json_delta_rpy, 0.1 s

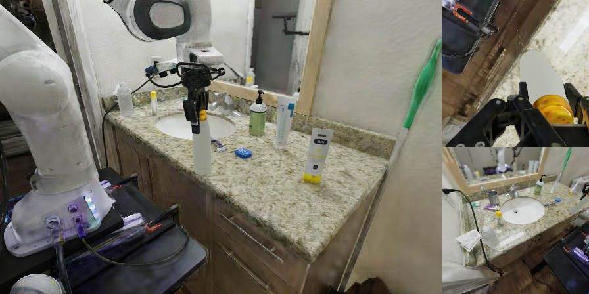R 308 -117 146, 1 -1 -100, 87 50 1, 45. Camera -85 -583 379, 65 62 -44, 70 -72 2

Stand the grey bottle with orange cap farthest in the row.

{"arm": {"position": {"x": 5.8, "y": -4.9, "z": 15.4}, "rotation": {"roll": 0.1, "pitch": 0.2, "yaw": 0.0}, "grip": 0.06}}
